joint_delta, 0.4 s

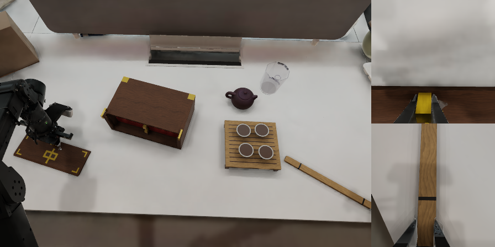R joints -58 131 97 -75 -32 -124, 263 -563 15, 29 50 -82, 87 -50 0, 20. L joints 15 138 120 -79 -5 31, 415 436 19, -17 4 -98, -25 -97 0, 14. Camera 154 -3 750, 44 2 -90, 5 -100 0

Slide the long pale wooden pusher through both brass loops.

R499498493505496497480 L501499519480501499486
